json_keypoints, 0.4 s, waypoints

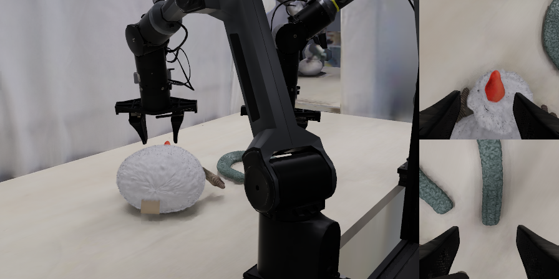R 249 -80 91, 4 2 -100, -88 -47 -4, 61. L 436 83 115, 19 -30 -94, -80 -59 3, 58. Camera -272 784 370, 61 -75 -26, -77 -63 0
{"right": {"points": [244.3, -82.8, 210.9, 284.8, -61.0, 92.9, 213.0, -99.1, 89.3]}, "left": {"points": [413.8, 119.1, 227.5, 405.2, 60.1, 116.4, 467.6, 106.2, 114.2]}}

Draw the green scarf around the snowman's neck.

{"right": {"points": [244.9, -74.9, 200.9, 280.5, -58.8, 80.5, 208.1, -93.9, 81.3]}, "left": {"points": [422.9, 107.2, 251.4, 406.1, 57.7, 135.8, 472.4, 106.3, 134.6]}}
